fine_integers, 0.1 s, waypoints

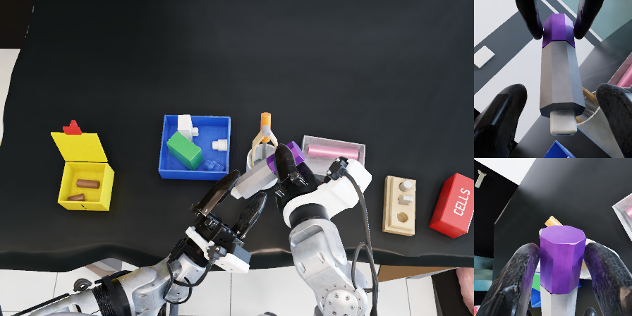R 336 -82 165, 85 32 -43, -12 -67 -73, 33. L 291 -27 122, 87 -43 25, -11 -66 -74, 53. Camera 91 -61 740, 37 9 -92, 24 -97 0
33646,-8219,16504,-21191,6406,-11183,3312,29117,-2690,12184,-13687,10780,-22098,5347

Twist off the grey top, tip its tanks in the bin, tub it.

33707,-8186,16548,-21193,6257,-11152,2230,29730,-2562,12197,-13815,10695,-22032,2180
